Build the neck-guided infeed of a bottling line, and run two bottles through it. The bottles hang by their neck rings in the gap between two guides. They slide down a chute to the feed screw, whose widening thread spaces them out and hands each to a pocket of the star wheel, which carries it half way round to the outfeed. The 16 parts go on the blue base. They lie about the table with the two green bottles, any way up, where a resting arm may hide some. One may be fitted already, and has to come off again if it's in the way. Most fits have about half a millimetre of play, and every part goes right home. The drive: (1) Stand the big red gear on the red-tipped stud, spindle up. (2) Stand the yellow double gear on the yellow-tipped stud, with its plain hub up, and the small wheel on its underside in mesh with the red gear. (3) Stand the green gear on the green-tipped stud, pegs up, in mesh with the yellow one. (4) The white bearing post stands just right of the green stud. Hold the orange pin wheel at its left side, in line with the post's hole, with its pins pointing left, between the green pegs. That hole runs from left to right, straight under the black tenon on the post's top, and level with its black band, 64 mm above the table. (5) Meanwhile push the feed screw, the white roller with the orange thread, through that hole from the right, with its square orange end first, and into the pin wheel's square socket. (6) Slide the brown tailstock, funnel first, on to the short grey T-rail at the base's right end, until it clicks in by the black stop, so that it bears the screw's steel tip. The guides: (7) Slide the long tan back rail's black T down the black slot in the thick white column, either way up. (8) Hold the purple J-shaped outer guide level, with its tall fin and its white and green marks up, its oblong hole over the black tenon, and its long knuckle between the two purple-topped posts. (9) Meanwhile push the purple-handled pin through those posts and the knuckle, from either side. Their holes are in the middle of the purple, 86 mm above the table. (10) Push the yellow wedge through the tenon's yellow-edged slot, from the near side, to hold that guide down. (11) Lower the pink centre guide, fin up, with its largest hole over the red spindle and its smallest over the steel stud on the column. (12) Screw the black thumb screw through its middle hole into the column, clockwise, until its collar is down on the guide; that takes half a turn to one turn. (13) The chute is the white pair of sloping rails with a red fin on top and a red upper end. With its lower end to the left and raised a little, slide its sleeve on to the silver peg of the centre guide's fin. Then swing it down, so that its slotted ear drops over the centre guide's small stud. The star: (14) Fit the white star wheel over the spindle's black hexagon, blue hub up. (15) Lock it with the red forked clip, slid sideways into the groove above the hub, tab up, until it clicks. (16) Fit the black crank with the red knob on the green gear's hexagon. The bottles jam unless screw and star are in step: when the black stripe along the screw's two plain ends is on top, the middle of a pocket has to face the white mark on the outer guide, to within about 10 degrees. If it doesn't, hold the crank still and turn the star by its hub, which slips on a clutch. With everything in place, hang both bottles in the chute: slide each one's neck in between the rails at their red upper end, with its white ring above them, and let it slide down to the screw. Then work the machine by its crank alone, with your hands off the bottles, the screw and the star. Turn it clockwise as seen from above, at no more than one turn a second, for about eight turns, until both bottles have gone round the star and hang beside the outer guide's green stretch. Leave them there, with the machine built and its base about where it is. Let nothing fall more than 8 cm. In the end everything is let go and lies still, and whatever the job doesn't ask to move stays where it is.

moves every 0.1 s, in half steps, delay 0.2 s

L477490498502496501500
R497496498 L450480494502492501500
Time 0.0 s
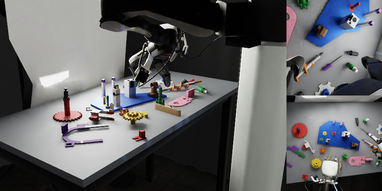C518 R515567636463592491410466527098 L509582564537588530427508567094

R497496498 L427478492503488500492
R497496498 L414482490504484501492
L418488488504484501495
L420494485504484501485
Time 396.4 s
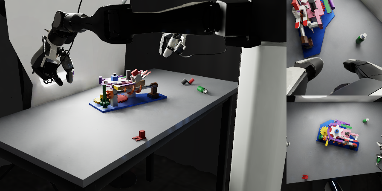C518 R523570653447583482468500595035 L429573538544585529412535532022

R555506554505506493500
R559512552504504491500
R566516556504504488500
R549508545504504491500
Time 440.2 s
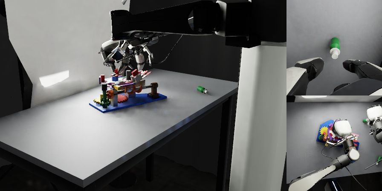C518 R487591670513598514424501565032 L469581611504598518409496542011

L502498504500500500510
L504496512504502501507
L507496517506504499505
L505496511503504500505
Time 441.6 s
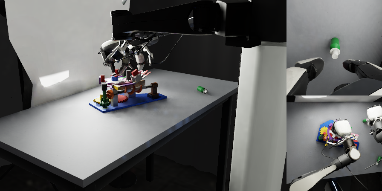C518 R487591670513598514424501565032 L469581611504599516409497541018

L500428497505500496500
L486450471507504493511
L470474445509506491511
L463494435506504492509
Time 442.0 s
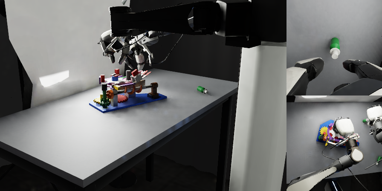C518 R487591670513598514424501565032 L469568611506598521410496543019

L461500431507504493511
L465502431507506493510
L471506440507506493508
L470506445505504493506
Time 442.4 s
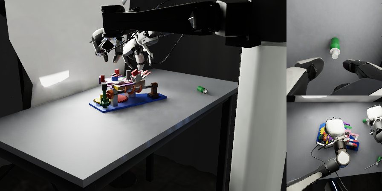C518 R487591670513598514424501565032 L463567600511596524411498546026

L474506447503504495505
L482504463502502497505
R500514500 L488516475502500497500
R500524500 L493526485504502498500
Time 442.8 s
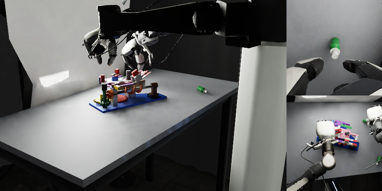C518 R487591670513598514424501565032 L457567591515595528413499549029

R502522501 L497522490
R500518500 L496520492
R500516500 L495518494
R501514498 L496516495
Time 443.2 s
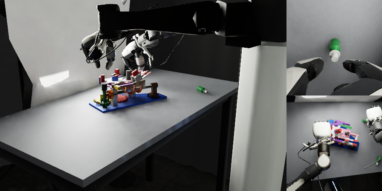C518 R487594670513598514424501565032 L456571588516594529413499550029

R501514498 L500514497498500499500
R500514500 L500516500501500498500
R500510500 L503512500
R500508500 L500510497
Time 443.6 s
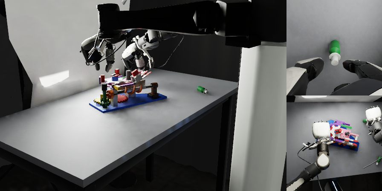C518 R487597670513598514424501565032 L456574588517594530413500550030

R498508499 L500510497
R498508499 L501510498
R500508500 L500508497
R500504500500500500465 L500506500
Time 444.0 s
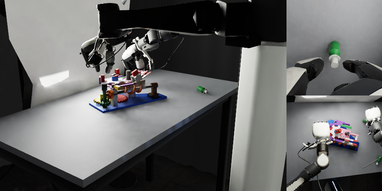C518 R487598670513598514424501565032 L456575588517594530413500550030

R500502500500500500465 L501504498
R500500500500500500481
R500500500500500500492
R500500500500500500492
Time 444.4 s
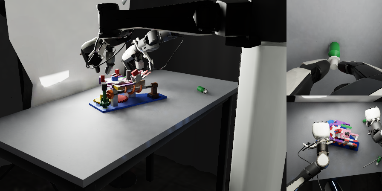C518 R487599670513598514424501565012 L456576588517594530413500550030

R500500500500500500492
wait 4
R500476500
R502454501
R505430493501502498493
R508414489505502496493
R519432467506502495493
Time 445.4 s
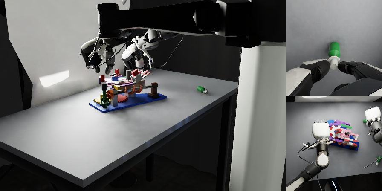C518 R488595669515598514424502565012 L456576588517594530413500550030

R526454445506502492493
R532470437507500490493
R531474432508498489493
R531472432509496487493
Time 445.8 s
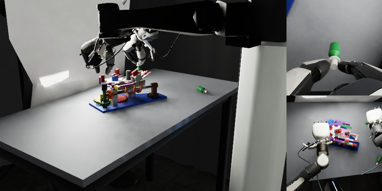C518 R491584662520596519424503565012 L456576588517594530413500550030

R530470430508496489493
R518480454505498493493
R518480454507498493493
R525476447510498490493
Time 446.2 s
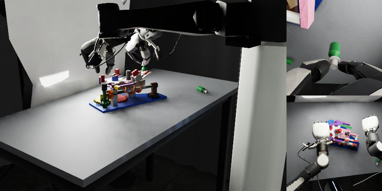C518 R497580648528593524423506564012 L456576588517594530413500550030

R530474433509498487493
R514482449505496493493
R514482446505496493493
R523478440507498490493
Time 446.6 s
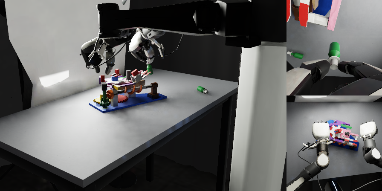C518 R502577641534589529424508565012 L456576588517594530413500550030

R524478441507498490493
R515482437505496493493
R513486440505496493493
R508492457
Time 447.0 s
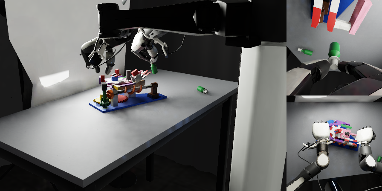C518 R506573632539586533425509565012 L456576588517594530413500550030

R499508470502498497493
R494520481
R495518487502500497493
R495518489
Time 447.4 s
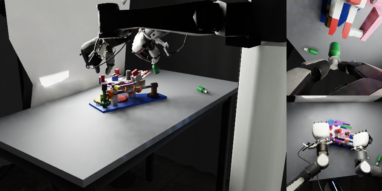C518 R507573625541584535424510564012 L456576588517594530413500550030

R491514491
R492514494
R493514493
R495512494
